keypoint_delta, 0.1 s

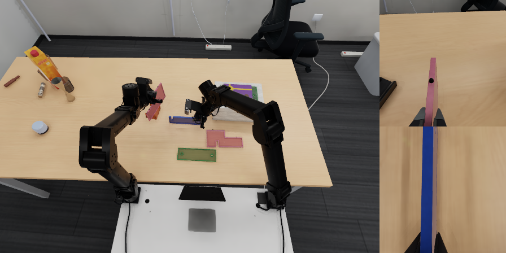R 11 857 556, -51 86 4, 8 1 100, 8. L -182 756 643, 39 43 81, 92 -16 -36, 6. Camera 905, -1 86 51, 100 2 0

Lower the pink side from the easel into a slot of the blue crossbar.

R500500500500500509499499493 L529490472472496516482492508
